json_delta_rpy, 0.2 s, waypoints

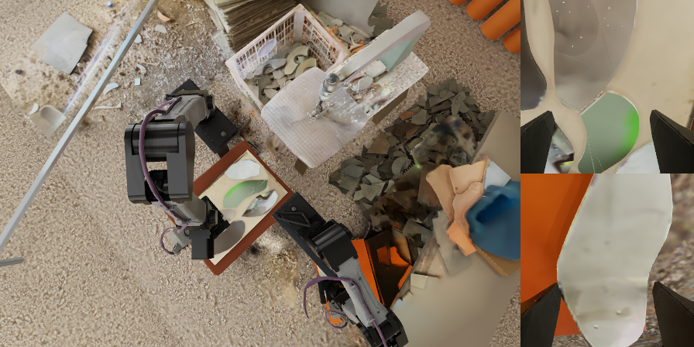R -34 -471 -465, -4 0 -100, -83 56 3, 65. L -182 10 -133, -13 7 -99, 4 100 6, 68. Camera -91 -108 747, 12 13 -98, 74 -68 0

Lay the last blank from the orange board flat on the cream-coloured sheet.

{"right": {"position": {"x": 22.7, "y": -19.1, "z": 47.7}, "rotation": {"roll": -2.6, "pitch": 0.0, "yaw": 13.5}, "grip": 0.27}, "left": {"position": {"x": 27.6, "y": -2.0, "z": 41.2}, "rotation": {"roll": -0.4, "pitch": 1.5, "yaw": 11.6}}}
